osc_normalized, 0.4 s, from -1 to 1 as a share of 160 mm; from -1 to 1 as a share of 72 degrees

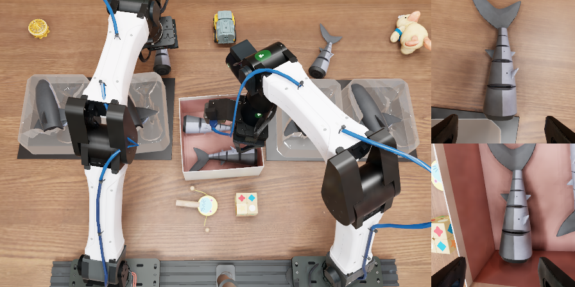R 290 -35 128, -26 17 -95, 96 -6 -27, 54. L 549 167 118, 32 -1 -95, 11 -99 4, 65. Camera 28 38 907, 31 -2 -95, -1 -100 1

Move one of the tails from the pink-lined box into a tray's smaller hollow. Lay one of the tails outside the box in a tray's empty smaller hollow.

[0.000, 0.003, -0.001, 0.001, 0.000, 0.002, -0.17, 0.001, 0.002, -0.012, 0.003, 0.002, 0.001, -0.40]
